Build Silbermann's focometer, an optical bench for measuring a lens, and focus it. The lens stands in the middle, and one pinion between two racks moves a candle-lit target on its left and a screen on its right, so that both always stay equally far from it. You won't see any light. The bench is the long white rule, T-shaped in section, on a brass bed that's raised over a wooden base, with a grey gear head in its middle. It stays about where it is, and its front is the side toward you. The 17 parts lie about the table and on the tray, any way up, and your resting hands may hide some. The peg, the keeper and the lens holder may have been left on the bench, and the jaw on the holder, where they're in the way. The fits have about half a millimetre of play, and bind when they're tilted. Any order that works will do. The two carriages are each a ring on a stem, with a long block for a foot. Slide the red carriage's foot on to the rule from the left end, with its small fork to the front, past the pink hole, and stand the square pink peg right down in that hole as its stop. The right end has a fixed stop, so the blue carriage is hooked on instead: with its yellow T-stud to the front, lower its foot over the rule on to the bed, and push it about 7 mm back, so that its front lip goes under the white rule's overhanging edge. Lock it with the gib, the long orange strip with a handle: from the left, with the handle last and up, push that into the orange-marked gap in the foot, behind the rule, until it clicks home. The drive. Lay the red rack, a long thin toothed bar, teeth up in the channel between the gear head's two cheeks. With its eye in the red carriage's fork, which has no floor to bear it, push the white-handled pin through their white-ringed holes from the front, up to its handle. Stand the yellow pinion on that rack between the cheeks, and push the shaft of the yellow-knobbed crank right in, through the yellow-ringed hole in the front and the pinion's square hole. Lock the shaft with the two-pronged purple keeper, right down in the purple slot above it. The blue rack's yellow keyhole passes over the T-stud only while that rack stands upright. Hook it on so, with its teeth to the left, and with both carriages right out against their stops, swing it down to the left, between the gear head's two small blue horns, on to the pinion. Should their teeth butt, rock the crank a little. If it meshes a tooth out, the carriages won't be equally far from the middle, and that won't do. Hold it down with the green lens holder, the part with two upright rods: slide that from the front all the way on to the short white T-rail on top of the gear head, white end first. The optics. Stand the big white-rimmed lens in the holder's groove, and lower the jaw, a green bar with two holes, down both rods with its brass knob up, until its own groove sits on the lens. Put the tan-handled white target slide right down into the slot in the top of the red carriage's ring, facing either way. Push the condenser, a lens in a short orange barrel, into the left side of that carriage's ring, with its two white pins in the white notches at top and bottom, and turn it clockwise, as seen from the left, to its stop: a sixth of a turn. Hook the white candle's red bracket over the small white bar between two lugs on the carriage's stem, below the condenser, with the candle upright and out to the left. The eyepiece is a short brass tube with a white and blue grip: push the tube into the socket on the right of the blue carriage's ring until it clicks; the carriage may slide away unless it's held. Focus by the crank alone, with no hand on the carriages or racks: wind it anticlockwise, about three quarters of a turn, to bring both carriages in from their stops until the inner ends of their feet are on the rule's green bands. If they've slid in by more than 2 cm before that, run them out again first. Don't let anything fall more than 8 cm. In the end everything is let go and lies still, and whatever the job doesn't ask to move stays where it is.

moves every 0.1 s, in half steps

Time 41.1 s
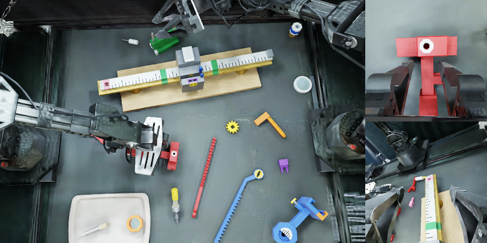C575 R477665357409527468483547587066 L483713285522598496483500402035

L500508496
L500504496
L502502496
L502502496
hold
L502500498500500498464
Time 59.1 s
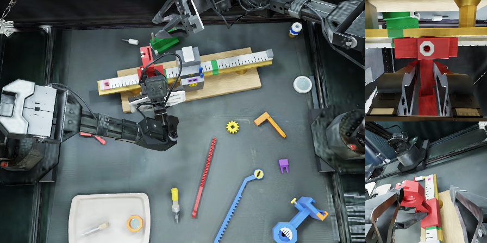C575 R477665357409527468483547587066 L474693342477523594403496477018

L530496502498504496490
L528498503
L530498504496502496490
L528498503496502496490
L526498503496502496490
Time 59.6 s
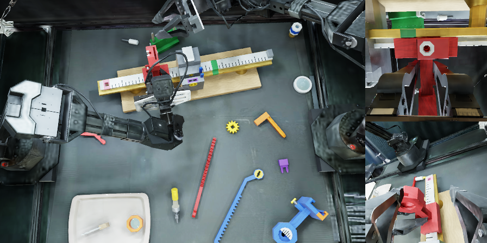C575 R477665357409527468483547587066 L477693343477523595403496477018

L528498501496502496490
L524498501496502496490
L520498501496502496490
L518496501496504496490
L516498501496504496490
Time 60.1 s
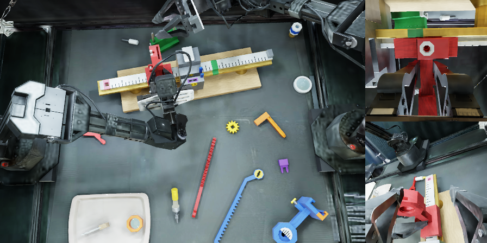C575 R477665357409527468483547587066 L479693343477523595403496477018

L516496501496504494490
L514496501496502494490
L514496501496502494490
L516496499496502494490
L514498499496502496490
L514496499496504496490
L514496499496504496490
L512498499496504496490
L514498499496504496490
L514498499496504496490
L512498501496502496490
L514496499496504494490
L518498501496502496490
L526496501
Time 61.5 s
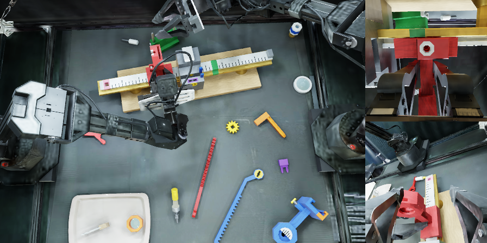C575 R477665357409527468483547587066 L480693343476523594403496477018

L528496503498502496490
L528496503
L524494503
L524494503498504498490
L522494503
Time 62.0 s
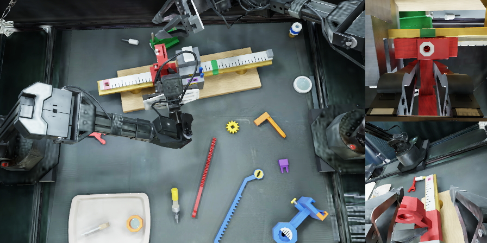C575 R477665357409527468483547587066 L482693344476522595403495477018

L518494501
L518496503
L518494503498504496490
L516494503
L516496501496504496490
L514496501
L516496501498504496490
L516494501496504496490
L516494501496502496490
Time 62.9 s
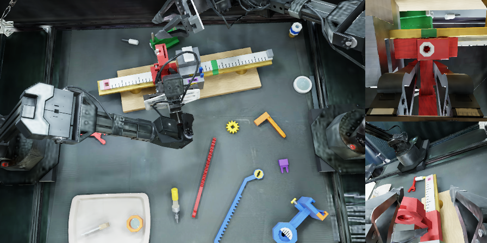C575 R477665357409527468483547587066 L483693344476521595403495476018

L512494501
L510496501498502496490
L510496501498502498514
L510496501498502498508
L510496501498502496505
